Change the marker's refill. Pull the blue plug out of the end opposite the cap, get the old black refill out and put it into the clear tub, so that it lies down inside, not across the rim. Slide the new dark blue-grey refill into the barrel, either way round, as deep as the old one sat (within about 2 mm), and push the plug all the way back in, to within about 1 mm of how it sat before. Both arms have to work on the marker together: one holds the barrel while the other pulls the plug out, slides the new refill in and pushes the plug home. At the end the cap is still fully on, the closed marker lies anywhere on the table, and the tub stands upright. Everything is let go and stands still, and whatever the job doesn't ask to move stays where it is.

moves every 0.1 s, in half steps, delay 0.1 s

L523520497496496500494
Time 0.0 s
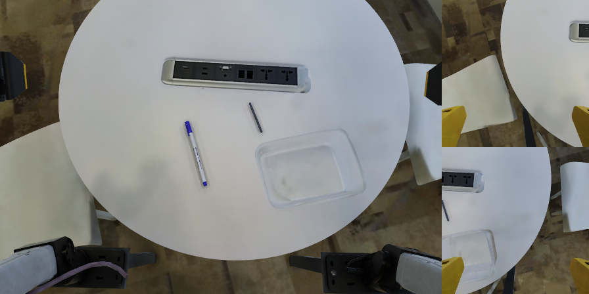C572 R591601309498589546600502500094 L415598311499588548600502498094

L545540494490494497494
L560550493490490497500
L542530491496486500500
L539526490497482499493
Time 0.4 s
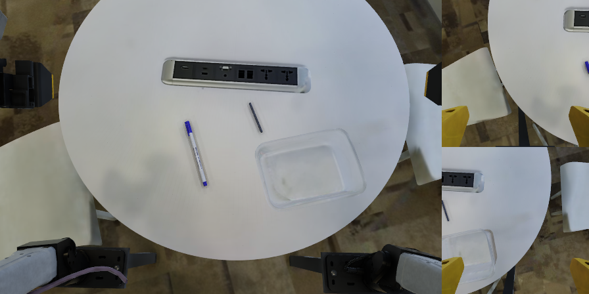C572 R591601309498589546600502500094 L423606310502591541600500496089

L542532491496482500493
L555542491494482500500
L538532493496482500500
L537532496497482499493
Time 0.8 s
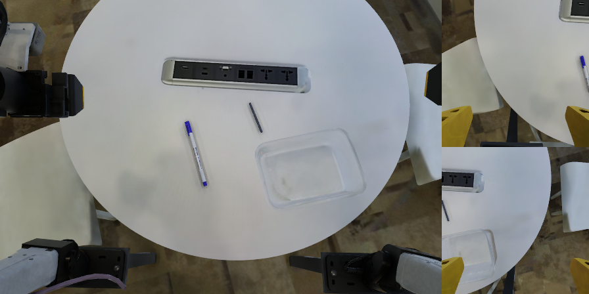C572 R591601309498589546600502500094 L432613309500594535600500500082

L542538498496482500493
L556548494491482499500
L540538498494482500500
L541542500494482500494
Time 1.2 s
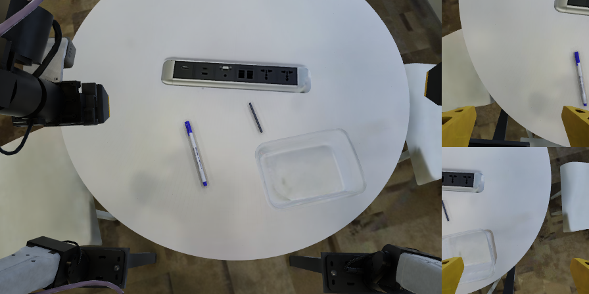C572 R591601309498589546600502500094 L440620307499595530600499505076

L547546498494482500494
L557554496491484499500
L542542498491484499500
L542542498493484499493
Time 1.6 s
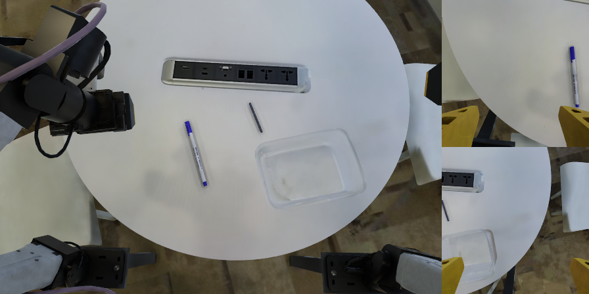C572 R591601309498589546600502500094 L449628306498597524600499510070

L549546499493484499493
L560556495489484500500
L544544497491486499500
L546544496491484499493
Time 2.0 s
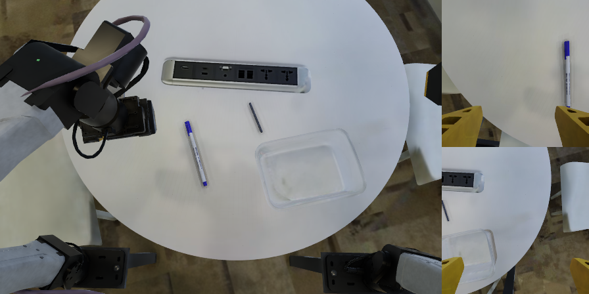C572 R591601309498589546600502500094 L458636305497598518599500515064

L554546495492484497493
L566556492488486496500
L551544492490488496500
L551544492490488496493
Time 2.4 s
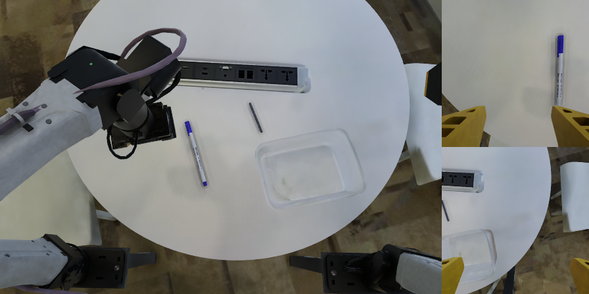C572 R591601309498589546600502500094 L466644304497599513598501520057

L559546491490486496493
L567556490487488495500
L557542492490488496500
L550530497491488495494
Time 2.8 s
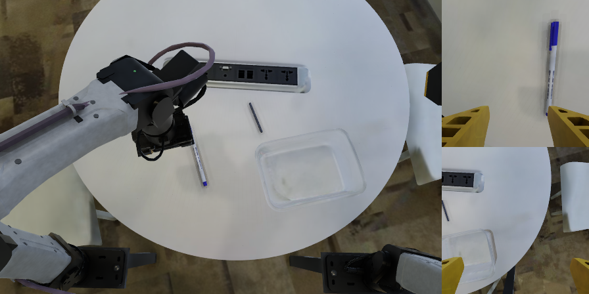C572 R591601309498589546600502500094 L474652303496600506597502525051

L550522501495490493494
L552518507496492491500
L548512506499492492500
L544506508499494492500
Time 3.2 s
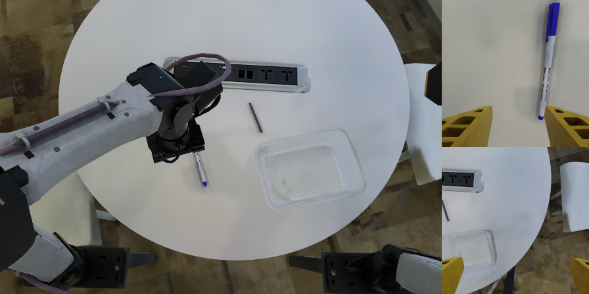C572 R591601309498589546600502500094 L479659301495600501596504529045

L541502509501494491500
L539502510501496491500
L536500509501496493500
L536502509501498493500
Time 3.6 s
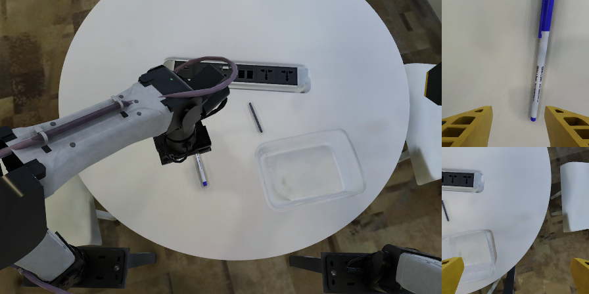C572 R591601309498589546600502500094 L482661300496600499595504531045

L537502511501498493500
L532498510501498493500
L528494510502498495500
L524490512504498494500
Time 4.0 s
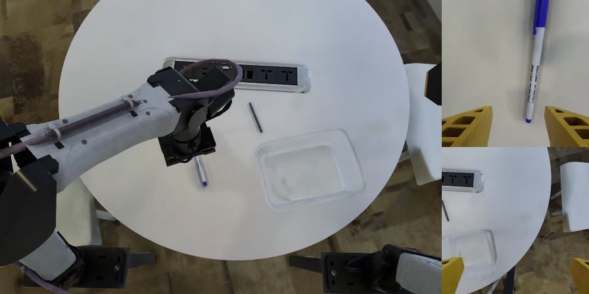C572 R591601309498589546600502500094 L484663300497600497595504532045

L524490512504500494500
L522490511504500494500
L522490511504500494500
L516492508
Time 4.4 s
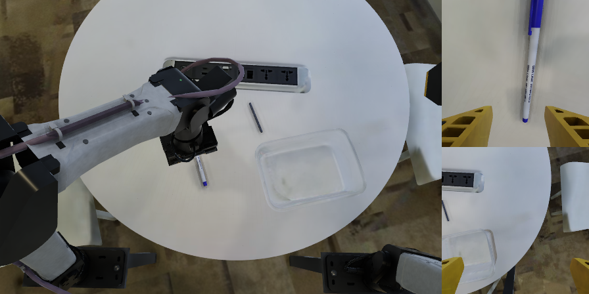C572 R591601309498589546600502500094 L485662301498600498595503532045

L510498504
L505500502
hold
hold
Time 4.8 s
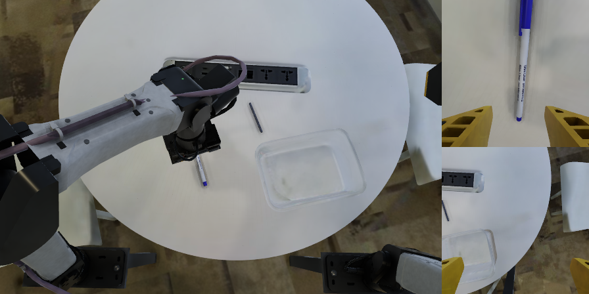C572 R591601309498589546600502500094 L487662302499600499595501532045

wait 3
L508508477500502500495
L516518455500504500495
L516526433498506501494
L504532420495504504500
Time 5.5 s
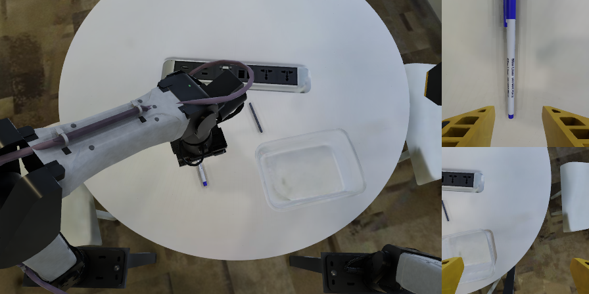C572 R591601309498589546600502500094 L491663299501600501595499530040

L502524426497500503494
L502514436499500503495
L498508447
L491512467
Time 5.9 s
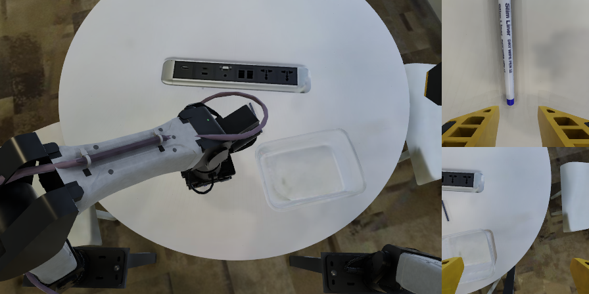C572 R591601309498589546600502500094 L494668288499600499597502526033

L483516481
L481512491
L480514489
L481516491
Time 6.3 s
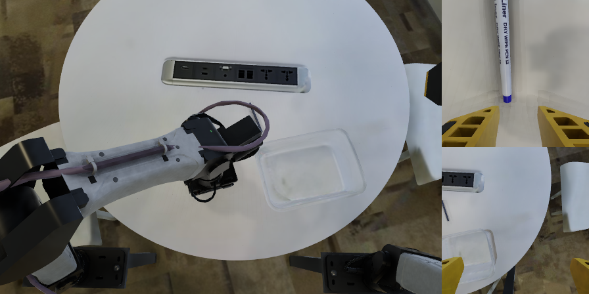C572 R591601309498589546600502500094 L495671286500600500596500527033

L478518489
L478522488
L478526488
L475528487496500506500
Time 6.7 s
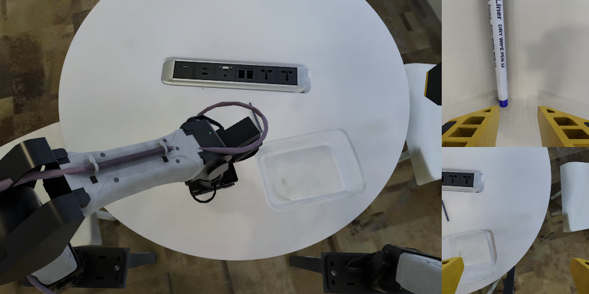C572 R591601309498589546600502500094 L496672286502600501596498527033

L475524487496500506500
L472522485495500509500
L475518487495500509500
L475516487495500509500
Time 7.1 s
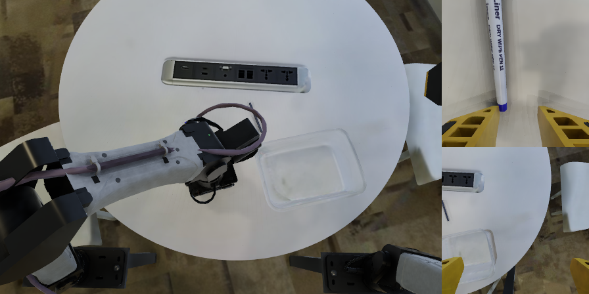C572 R591601309498589546600502500094 L496673286502600501596498527033

L475516487497500508500
L475514487496500506500
L478512489496500506500
L490504496
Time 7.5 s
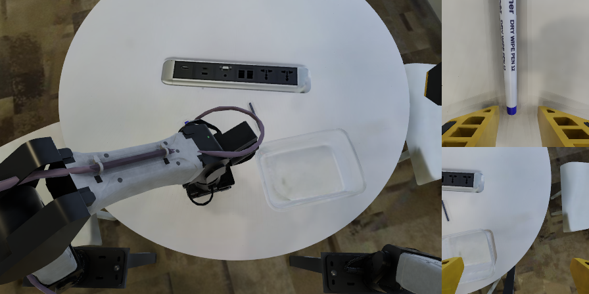C572 R591601309498589546600502500094 L494675285500600499596500527033

L496500500
L496500500
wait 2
L497500499500500500468
L497500499500500500468
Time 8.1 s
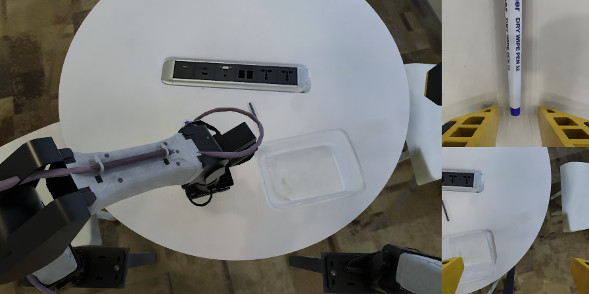C572 R591601309498589546600502500094 L493675285500600499596501527021

L497500499500500500490
L497500499500500500495
L499500498500500500495
L497500499500500500495
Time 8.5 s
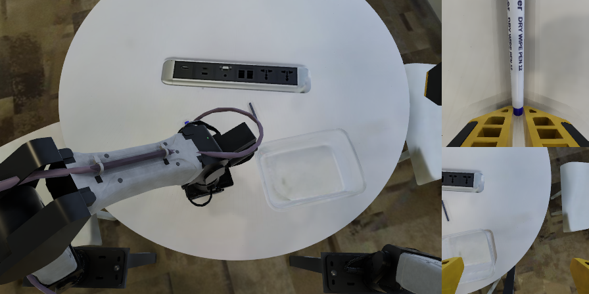C572 R591601309498589546600502500094 L493675285500600499596501527006

hold
hold
L500476500
L498452501
L502440506506512504495
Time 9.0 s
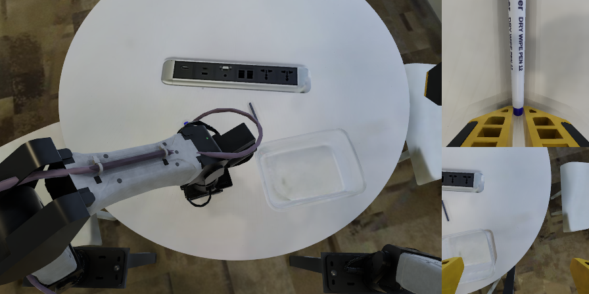C572 R591601309498589546600502500094 L491675283497600497596504527006

L519430520515524500495
L528432532523536499495
L526438532528546504495
L519444531529550508495
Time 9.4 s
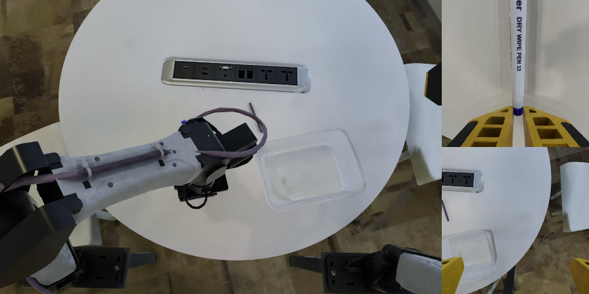C572 R591601309498589546600502500094 L488669282490599498598511518006

L518444534530552509495
R470508500495488504495 L517444536530550509495
R441518498490476506495 L518444538529548508495
R436520498490474508500 L519448535527538502495
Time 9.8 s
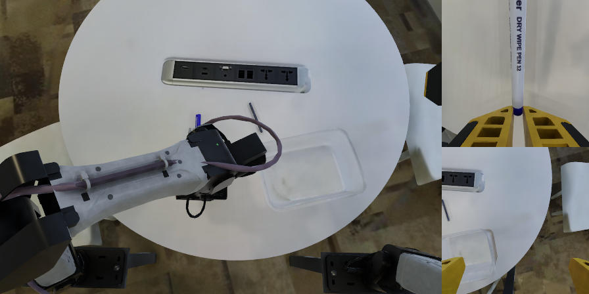C572 R590601309497589545600502503091 L487666283481598509598519495006

R428524499489470511495 L518448534525538503495
R419524497487466512495 L515448531526540505495
R425522496487468512500 L514452529524536505495
R422522495486468512494 L511452528525536507495
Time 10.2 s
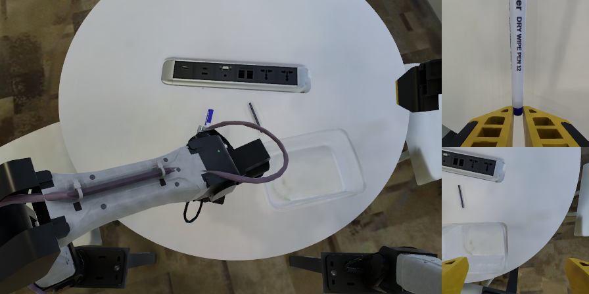C572 R579605309487591539598506517085 L487663285479596519595525479006

R418522495486466514494 L507454527523538510495
R424520494488468513500 L506456526520534507495
R422520495488466513495 L504458524521536509495
R415522494488464513495 L498460522522538512495
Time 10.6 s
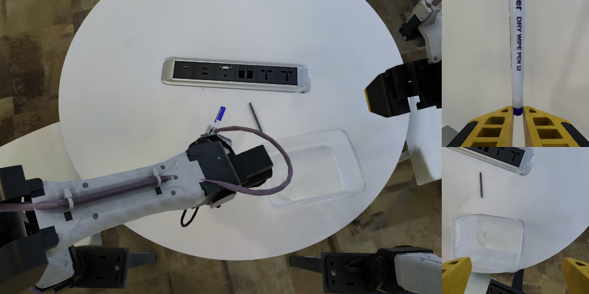C572 R568609309478593529594512532079 L486660287478593528589531466006

R423520493488468513500 L498464520522534511495
R421518492486466514494 L496464521522536511495
R417518493486464514494 L495464524522538512495
R422514493488466513500 L500464522522534511495
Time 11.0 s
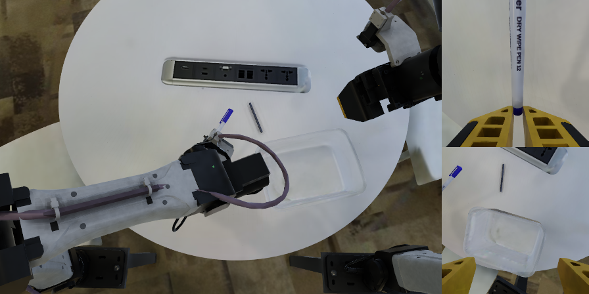C572 R556613309470594518587519545071 L484658287477590537579540454006

R420508496491466515495 L501464523522536511495
R414502496492464516495 L499464524522538511495
R421498498494468518500 L500464522522534511495
R419500499494466518494 L498464522522536512495
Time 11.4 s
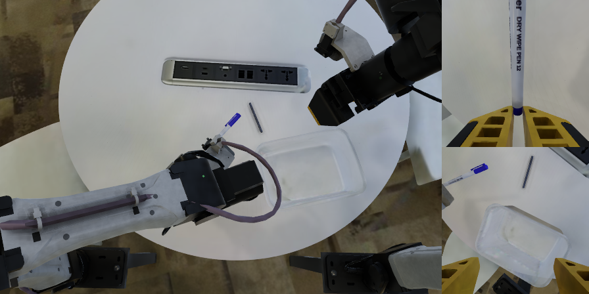C572 R545619308464593503577527557065 L482656289478586546568547443006

R413500499492464518494 L498466522522538512495
R419496499494468518500 L498466520520534511495
R417502497492466518495 L498464522521536513495
R415500498493464520495 L498464522523538514495
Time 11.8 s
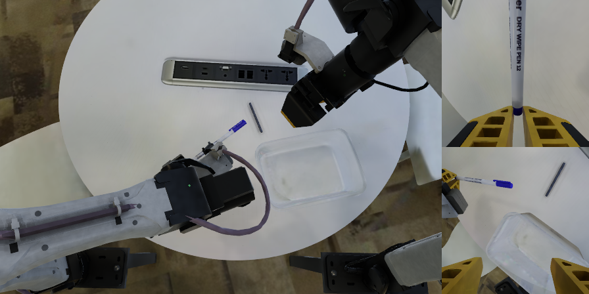C572 R533622308460591492566535566058 L480655290482582554555554436006

R421496498493466520500 L498466520521534513495
R418500495491466519494 L497464519521536515495
R412500497491464521494 L498464520521538515495
R419500497493468520500 L497466519521534513495
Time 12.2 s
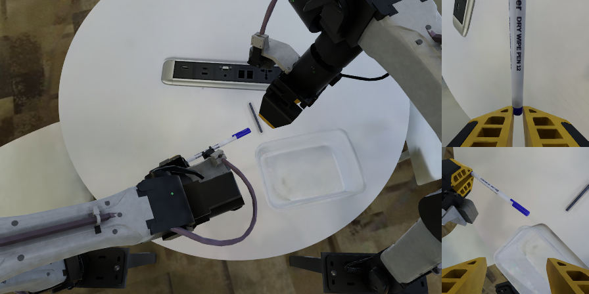C572 R522625308458588479553542573051 L478654292487578562540561432006

R418508490494466522495 L494466518519534516495
R417510487494464522495 L492466518522536517495
R426506487494466522500 L494468518519532516495
R427518480495464524495 L492466518520532518495
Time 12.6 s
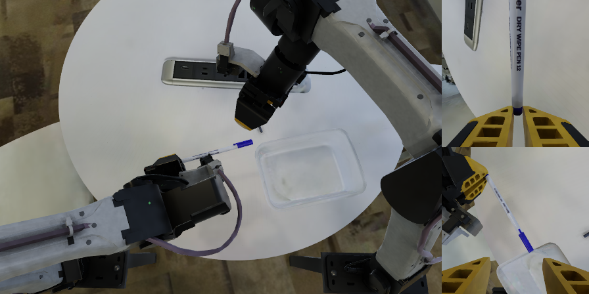C572 R511630307458585467538549579045 L476652293495573568524567430006

R432522476495466526495 L493468520520532518495
R435520475497468525500 L492468518520530518495
R444518475495474519494 L494470518518526517495
R455514480496480517494 L494472518514520514495
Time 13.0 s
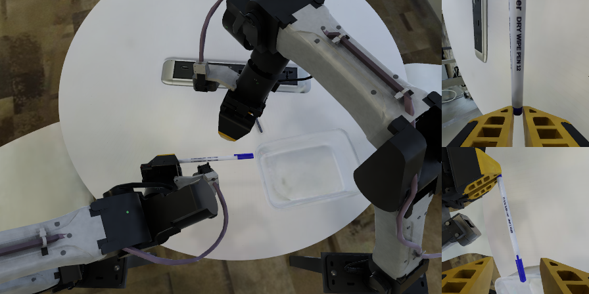C572 R503636303460580456522555581039 L476651294502568573507573432006

R461512484495486513500 L494474518513516512495
R465508484496490512500 L496474517514512507495
R469506487496492512500 L498476516510510504495
R473504487496492510500 L497476514510506504495
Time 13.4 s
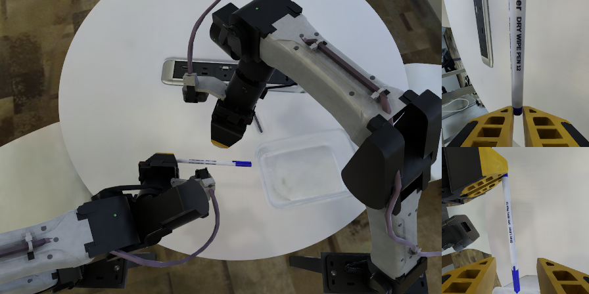C572 R499639300461579452516557581035 L475650294506566575496575434006

R476508484492494508500 L499476513510506503495
R476512484492494508500 L501476513509506501495
R476512484492494508500 L499476513509504501495
R477510486494494507500 L501476513508502499495
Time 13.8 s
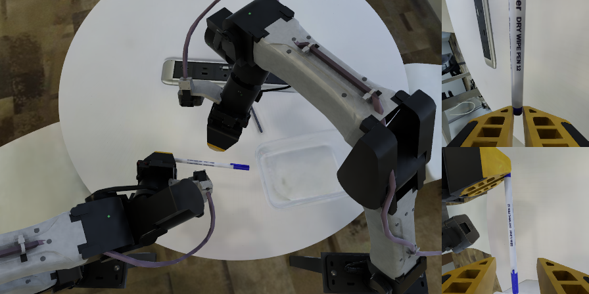C572 R498641299461578450514558580035 L474650295507565576491576436006

R482508488494494507500 L503480512507502497495
R484504492494496507500 L503480512507500495495
R486500493497496508500 L503480512507498495495
R484498493497498508500 L505480511505498496495
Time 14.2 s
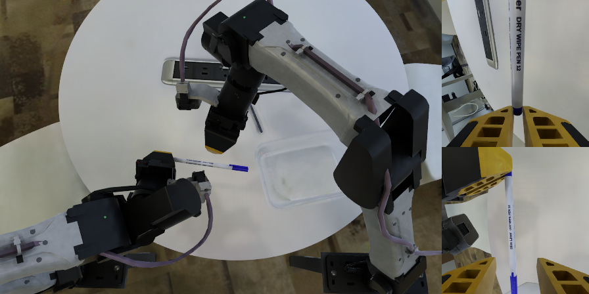C572 R497642298462577449513559580035 L473649295508564577489577437006

R486498493497498508500 L506482508505498496495
R487498495496498506500 L506482508505498496495
R492500497 L508482508505498496495
R496500500 L507484506
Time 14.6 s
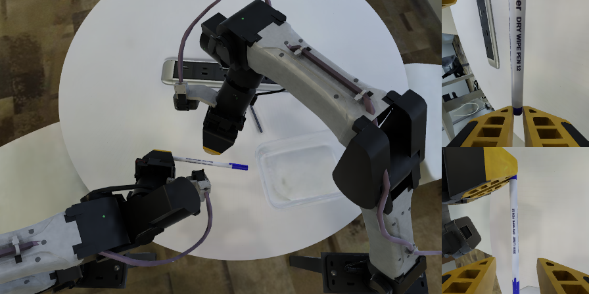C572 R496642298461576448511560579035 L473649296508563577489577438006

R496496502 L507486506
R498494501 L506488504
R499494503 L505492502
R499494503 L503496501
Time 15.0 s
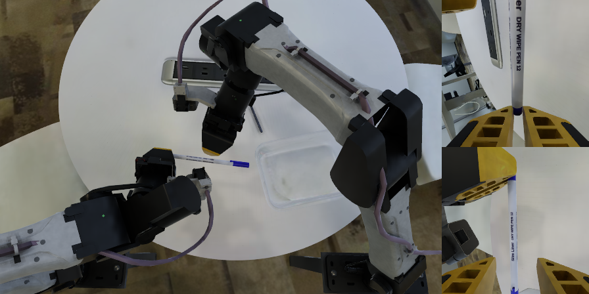C572 R495642297460575447510561578035 L474647296508562578490578439006

R499494503
R499496503
hold
hold
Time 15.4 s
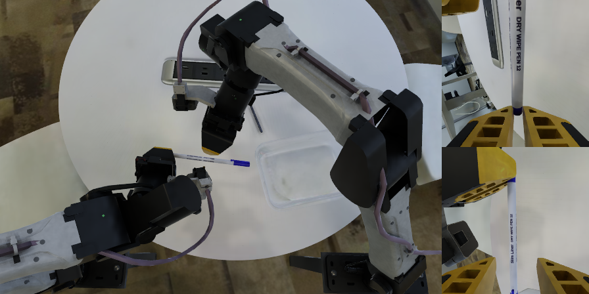C572 R495642298460575447510561579035 L474647296508562578491579439006

hold
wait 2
R494506492
R487510484501498502500
R491510482
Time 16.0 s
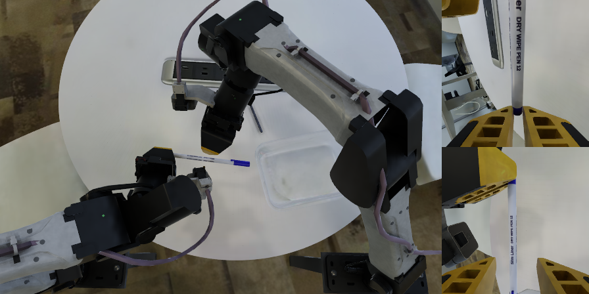C572 R494642298460575448509560579035 L474647296508562578491579439006

R496514476495500498494
R498514479495502498494
R498512479494502496500
R501504480495502498500
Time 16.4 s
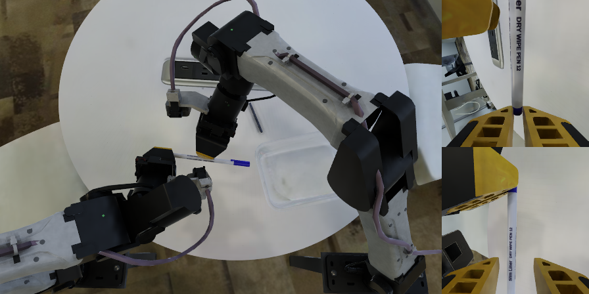C572 R492645296460575447507560580029 L474647296508562578491579439006

R499506481495504498489
R501510482495504498489
R501508480497504497495
R503502481
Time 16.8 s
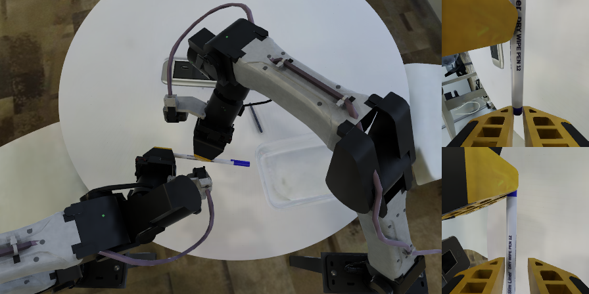C572 R490647294460575447507560580019 L474647296508562578491579439006

R505496485
R506490489
R507488491
R507488491
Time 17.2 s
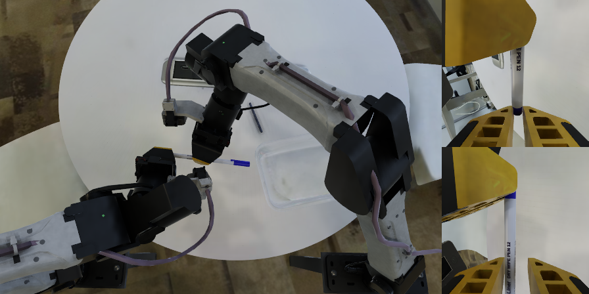C572 R490649293461575446508561579019 L474647296508562578491579439006

R509488490
R506488493
R503490497
R501496497
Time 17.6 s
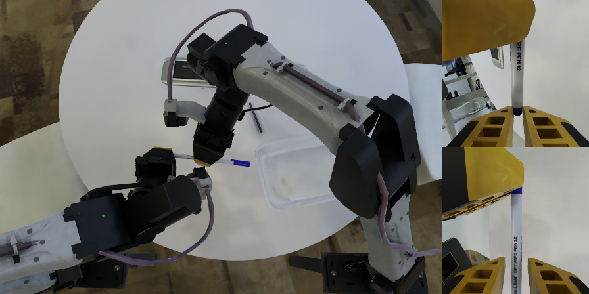C572 R491647292460575447509561579019 L474647296508562578491579439006

hold
hold
hold
hold
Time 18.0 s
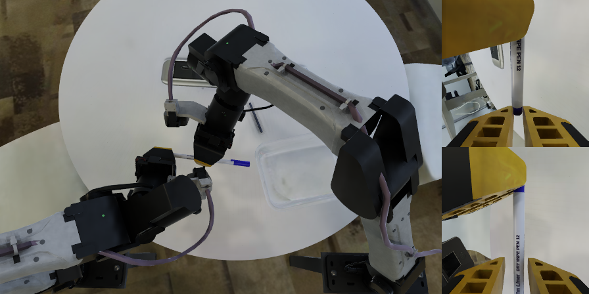C572 R491647292460575447509561579019 L474647296508562578491579439006

R500500500500500500482
R500500500500500500482
R498498496498500501493
R498498496498500501494
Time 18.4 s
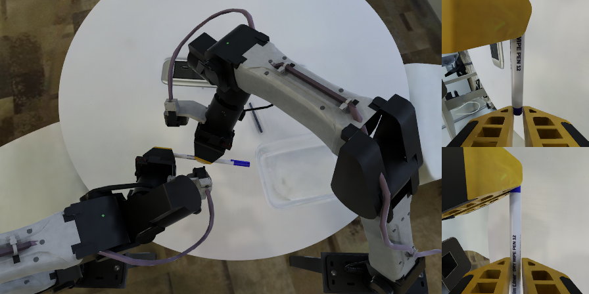C572 R491647293460575447509560579008 L474647296508562578491579439006

R498498496498500501494
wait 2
R507504501493500499493 L489500505508496503495
R516508502489500494493 L477500507516492507495
R521512504482500492493 L466502512525490509495
R521520509482496492493 L451504513533484512495
R516530508482494492493 L436508513534480519495
R519536509484494492493 L428510514531478522495
